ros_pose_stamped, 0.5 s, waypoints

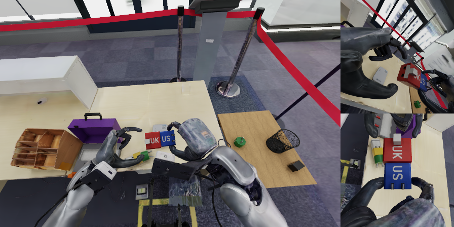R 392 -28 272, 35 56 -75, 88 7 47, 43, tips 72 91 130, 62 147 132, 38 110 68, 21 117 74, -1 120 70. L 382 69 273, 20 -96 -21, -88 -8 -46, 67, tips 54 -70 138, 46 -162 139, 17 -116 74, -1 -125 83, -22 -128 77. Camera 227 -33 638, 58 1 -82, -3 -100 -3
right_pose: {position: {x: 0.3924, y: -0.0281, z: 0.2724}, orientation: {x: -0.583, y: -0.731, z: -0.354, w: 0.040}}
right_gripper: {position: 0.0434}
right_thumb: {thumb_x: 0.0725, thumb_y: 0.0915, thumb_z: 0.1302}
right_index: {index_x: 0.0617, index_y: 0.1471, index_z: 0.1315}
right_middle: {middle_x: 0.0376, middle_y: 0.1103, middle_z: 0.0684}
right_ring: {ring_x: 0.0207, ring_y: 0.1168, ring_z: 0.0742}
right_little: {little_x: -0.0008, little_y: 0.1201, little_z: 0.0699}
left_pose: {position: {x: 0.3818, y: 0.0694, z: 0.2733}, orientation: {x: 0.465, y: -0.624, z: 0.569, w: 0.265}}
left_gripper: {position: 0.0673}
left_thumb: {thumb_x: 0.0542, thumb_y: -0.0700, thumb_z: 0.1378}
left_index: {index_x: 0.0459, index_y: -0.1618, index_z: 0.1392}
left_middle: {middle_x: 0.0169, middle_y: -0.1155, middle_z: 0.0743}
left_ring: {ring_x: -0.0007, ring_y: -0.1246, ring_z: 0.0835}
left_little: {little_x: -0.0223, little_y: -0.1280, little_z: 0.0773}

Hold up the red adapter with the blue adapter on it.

right_pose: {position: {x: 0.3934, y: -0.0288, z: 0.2707}, orientation: {x: -0.584, y: -0.731, z: -0.351, w: 0.037}}
right_gripper: {position: 0.0296}
right_thumb: {thumb_x: 0.0725, thumb_y: 0.0908, thumb_z: 0.1304}
right_index: {index_x: 0.0615, index_y: 0.1464, index_z: 0.1314}
left_pose: {position: {x: 0.3833, y: 0.0641, z: 0.2724}, orientation: {x: 0.465, y: -0.623, z: 0.570, w: 0.265}}
left_gripper: {position: 0.0715}
left_index: {index_x: 0.0458, index_y: -0.1613, index_z: 0.1392}
left_middle: {middle_x: 0.0169, middle_y: -0.1156, middle_z: 0.0743}
